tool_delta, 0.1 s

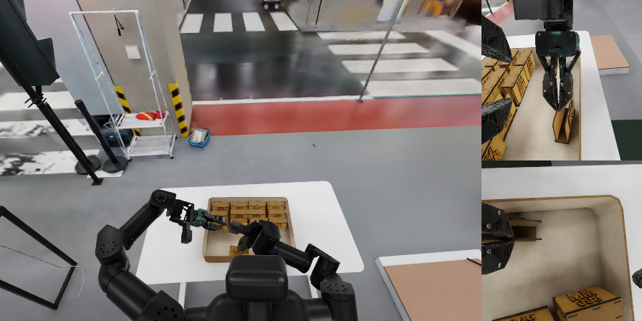R -17 1169 489, -40 91 6, 13 -1 99, 2. L -95 1025 533, 76 64 4, -64 77 1, 48. Camera 1249, -1 72 69, 100 1 0

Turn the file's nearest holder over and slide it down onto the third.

R502500493500500500498 L500503501508500483501
